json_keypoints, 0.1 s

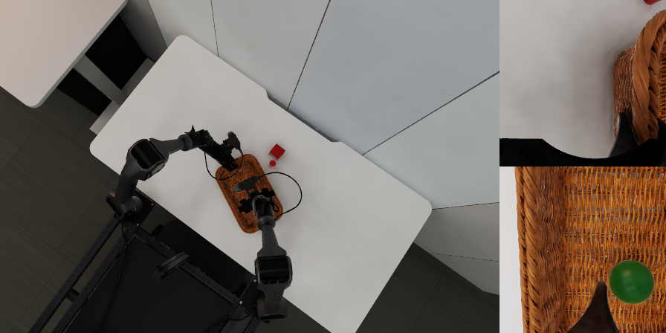R 284 -61 82, 10 17 -98, 87 -49 0, 64. L 355 84 46, 4 -58 -81, -41 -75 52, 13. Camera 213 -84 1403, 12 8 -99, 55 -83 0
{"right": {"points": [272.4, -82.1, 200.0, 247.5, -40.5, 82.5, 320.7, -81.9, 82.4]}, "left": {"points": [350.1, 154.1, 143.0, 348.1, 71.7, 54.3, 361.7, 96.8, 37.0]}}

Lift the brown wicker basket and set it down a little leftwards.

{"right": {"points": [259.8, -93.6, 234.2, 237.9, -47.8, 117.5, 309.7, -92.4, 117.2]}, "left": {"points": [349.7, 155.3, 167.4, 350.4, 77.9, 75.2, 358.5, 92.9, 64.8]}}
